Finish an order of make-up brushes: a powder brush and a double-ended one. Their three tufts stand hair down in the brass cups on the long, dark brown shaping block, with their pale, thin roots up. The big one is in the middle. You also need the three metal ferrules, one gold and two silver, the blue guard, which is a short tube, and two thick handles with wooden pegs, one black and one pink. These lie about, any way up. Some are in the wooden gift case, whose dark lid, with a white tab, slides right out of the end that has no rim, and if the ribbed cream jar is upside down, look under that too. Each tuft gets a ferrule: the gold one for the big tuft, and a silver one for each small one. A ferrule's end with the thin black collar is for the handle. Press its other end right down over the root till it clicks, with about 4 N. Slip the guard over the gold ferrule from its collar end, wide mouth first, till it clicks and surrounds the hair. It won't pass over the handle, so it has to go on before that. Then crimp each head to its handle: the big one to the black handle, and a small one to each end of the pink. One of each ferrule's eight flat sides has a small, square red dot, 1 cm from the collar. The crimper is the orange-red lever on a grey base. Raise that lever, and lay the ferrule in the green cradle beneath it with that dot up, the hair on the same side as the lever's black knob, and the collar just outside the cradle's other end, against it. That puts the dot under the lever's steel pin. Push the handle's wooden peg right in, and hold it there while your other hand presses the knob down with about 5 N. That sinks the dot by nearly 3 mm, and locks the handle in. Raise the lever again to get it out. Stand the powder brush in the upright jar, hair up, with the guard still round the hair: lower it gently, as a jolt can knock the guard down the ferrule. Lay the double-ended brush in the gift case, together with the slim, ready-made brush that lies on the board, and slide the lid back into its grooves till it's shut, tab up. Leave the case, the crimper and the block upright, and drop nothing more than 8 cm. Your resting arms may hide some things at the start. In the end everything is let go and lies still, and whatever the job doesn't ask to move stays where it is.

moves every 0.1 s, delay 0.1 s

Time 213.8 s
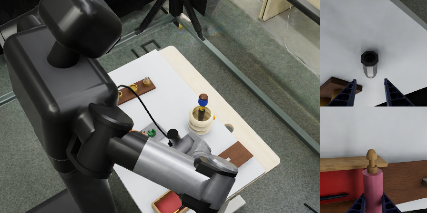C556 R531823395517596523571472565021e528710335 L426838478513590541405499531040e392739495

L504518507
L503514507
L502509505
L502504501
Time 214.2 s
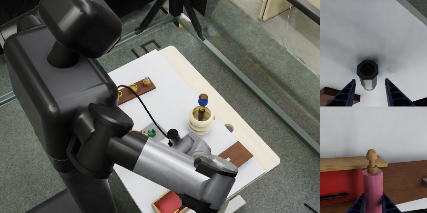C556 R531823395517596523571472565021e528710335 L427844481513590541405499531040e393740494

L502501499
L502500498
hold
hold
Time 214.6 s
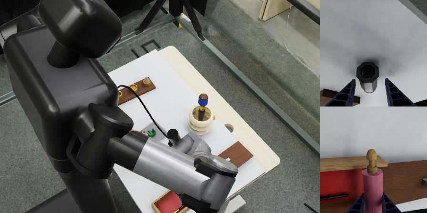C556 R531823395517596523571472565021e528710335 L427844481513590541405500531040e393740494

hold
hold
hold
L500500500499500500460
L500500500499500500460
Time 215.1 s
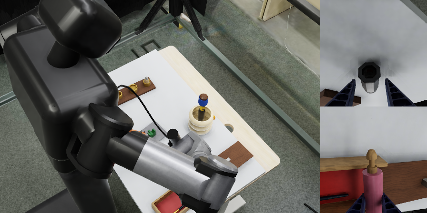C556 R531823395517596523571472565021e528710335 L427844480513590541405500531026e393740494

L500500501500500500475
L500500501500500500481
L499500501500500500481
L499500501500500500481
L499490502500497497490
L499481504500494494490
